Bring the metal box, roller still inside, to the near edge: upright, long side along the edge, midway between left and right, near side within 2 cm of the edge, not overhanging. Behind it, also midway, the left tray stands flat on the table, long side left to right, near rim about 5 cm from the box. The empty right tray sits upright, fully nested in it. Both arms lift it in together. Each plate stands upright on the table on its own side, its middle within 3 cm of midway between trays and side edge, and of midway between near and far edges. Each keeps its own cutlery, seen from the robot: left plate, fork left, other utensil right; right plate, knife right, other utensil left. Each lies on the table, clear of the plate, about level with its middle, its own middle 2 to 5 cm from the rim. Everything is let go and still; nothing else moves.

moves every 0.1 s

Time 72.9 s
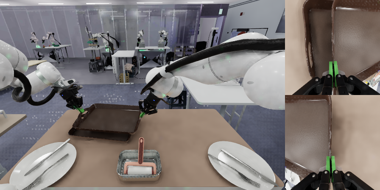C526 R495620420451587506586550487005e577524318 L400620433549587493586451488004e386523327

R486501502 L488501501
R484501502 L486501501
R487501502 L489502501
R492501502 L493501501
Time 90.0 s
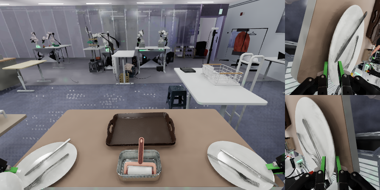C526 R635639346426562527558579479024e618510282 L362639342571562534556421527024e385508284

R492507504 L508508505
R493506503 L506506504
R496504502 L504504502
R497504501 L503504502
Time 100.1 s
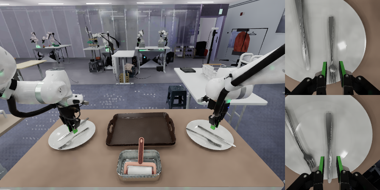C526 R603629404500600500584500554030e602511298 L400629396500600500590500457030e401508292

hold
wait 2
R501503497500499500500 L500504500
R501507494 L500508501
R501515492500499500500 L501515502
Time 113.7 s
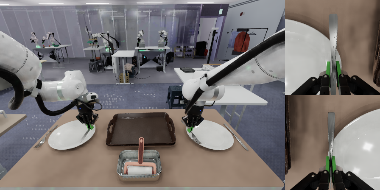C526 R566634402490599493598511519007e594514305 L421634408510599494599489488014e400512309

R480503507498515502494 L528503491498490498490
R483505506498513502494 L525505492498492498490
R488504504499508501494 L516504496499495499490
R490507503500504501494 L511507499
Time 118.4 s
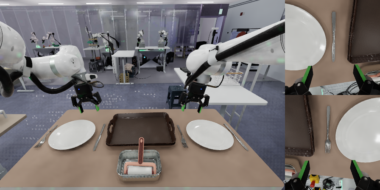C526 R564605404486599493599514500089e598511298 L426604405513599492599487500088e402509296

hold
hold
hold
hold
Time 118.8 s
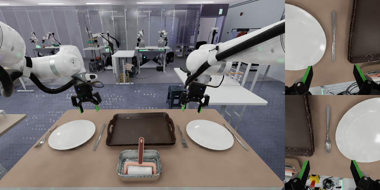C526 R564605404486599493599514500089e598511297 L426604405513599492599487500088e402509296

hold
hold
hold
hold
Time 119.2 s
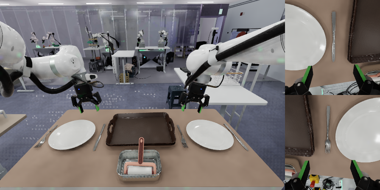C526 R564605404486599493599514500089e598511297 L426604405513599492599487500088e402509296

done
